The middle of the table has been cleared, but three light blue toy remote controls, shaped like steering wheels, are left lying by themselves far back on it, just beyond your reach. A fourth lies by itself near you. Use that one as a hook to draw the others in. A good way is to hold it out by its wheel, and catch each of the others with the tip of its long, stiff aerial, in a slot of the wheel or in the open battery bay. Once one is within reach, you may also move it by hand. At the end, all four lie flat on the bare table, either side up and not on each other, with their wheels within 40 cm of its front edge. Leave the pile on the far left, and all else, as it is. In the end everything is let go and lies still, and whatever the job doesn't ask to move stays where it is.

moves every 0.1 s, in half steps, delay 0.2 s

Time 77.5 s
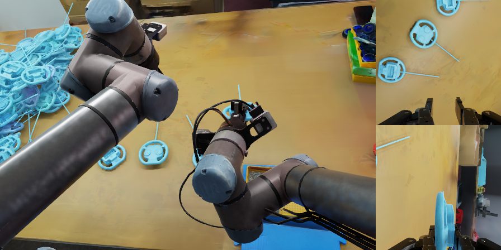C551 R518649376526540588503409541027 L465632397504593535437475573036

R603520574534484495490 L721522551450406490500
R580514556526488496490 L721522549448406490500
R559512541520492497490 L721522549448406490500
R539508526512496498490 L715522548450410490500
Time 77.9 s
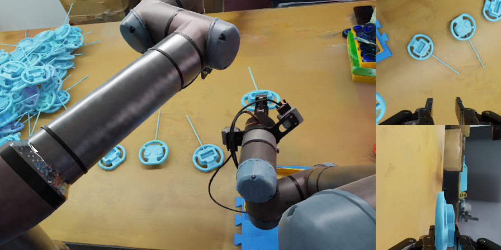C551 R531651387520526595498404527027 L492635404498599515412491547036

R523506515508498499490 L708522545450412492500
R513504506 L680534536458424493500
R507502503 L654548528463436494500
R504502501 L611570512473454496500
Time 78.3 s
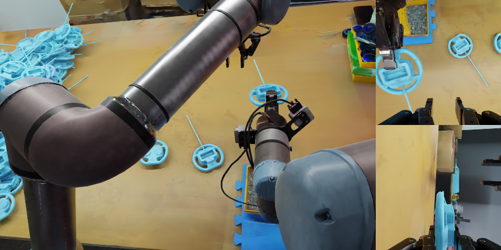C551 R535652390518521596497402522027 L518637410501600494401501512036

L579586501481468497500
L549596492489482498500
L530598487494490499500
L516588487
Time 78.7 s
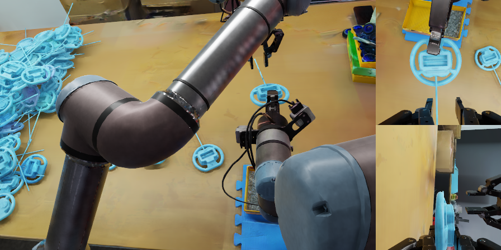C551 R536652390518520596497402521027 L531645412505599484400504493036

L510572486
L505542491500500500464
L503522493500500500464
L501508496500500500464
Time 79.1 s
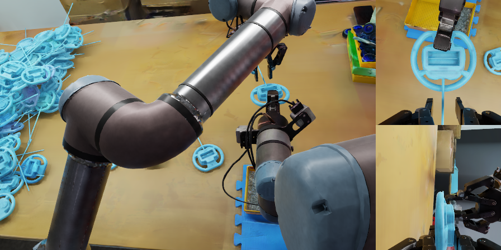C551 R536652390518520596497402521027 L533656410505598482400503491036

hold
L500498498500500498473
L500496500502500498489
hold
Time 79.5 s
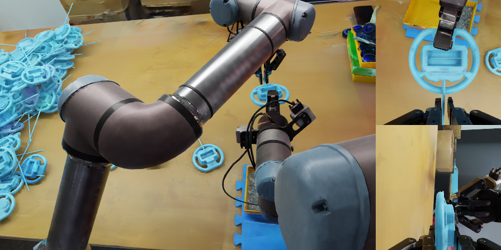C551 R536652390518520596497402521027 L533657410505598482400503491005

L500496500
hold
hold
hold
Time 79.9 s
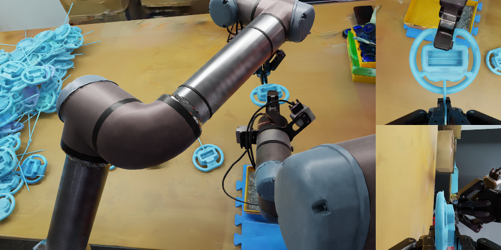C551 R536652390518520596497402521027 L533657410505598482400504491004

hold
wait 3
R500502500498500500533
R500502498498500500533
R500502498498500500533
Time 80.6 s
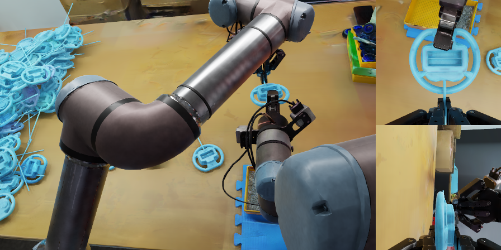C551 R536652390518520596497402521027 L533657410506598483400504491004

R500502498498500500533
R498496488500500500524
R496492476500500500507
R491486447
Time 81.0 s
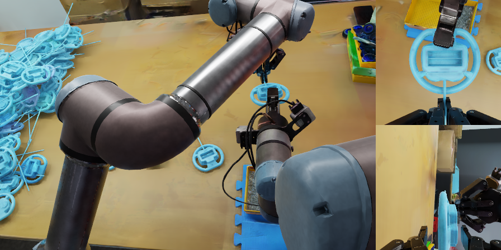C551 R536652389518521596497403522060 L533656410506598483400504491004

R487480421
R502468400496500499500 L491508491
R519460390492498499500 L483512484
R563448401484498499500 L457524462502500502496
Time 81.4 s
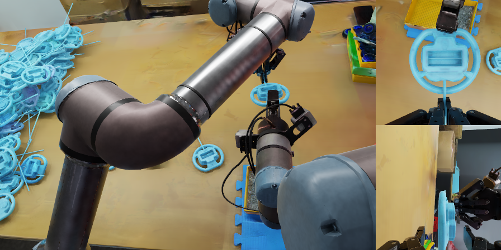C551 R535651383518521596497403522060 L533656410506598483400504491004

R600438415476498500500 L434530442
R632430430468498501500 L401544415507500503496
R652428441464498500500 L377556392509502503496
R659426446462496500500 L356566375511502502496
